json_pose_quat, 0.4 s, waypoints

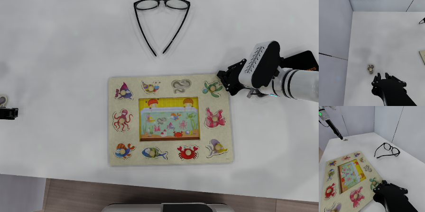R 422 -118 21, 33 57 -75, 87 -50 0, 0. L 322 398 48, 26 -2 -97, -9 -100 0, 25. Camera 151 2 852, 23 4 -97, 1 -100 -4
{"right": {"position": [0.422, -0.118, 0.021], "rotation": [0.176, -0.810, -0.469, -0.305], "gripper": 0.000}, "left": {"position": [0.322, 0.398, 0.048], "rotation": [0.006, 0.991, -0.045, 0.129], "gripper": 0.025}}

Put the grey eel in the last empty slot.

{"right": {"position": [0.418, -0.121, 0.016], "rotation": [0.173, -0.811, -0.472, -0.299]}, "left": {"position": [0.311, 0.448, 0.046], "rotation": [0.007, 0.991, -0.041, 0.129]}}
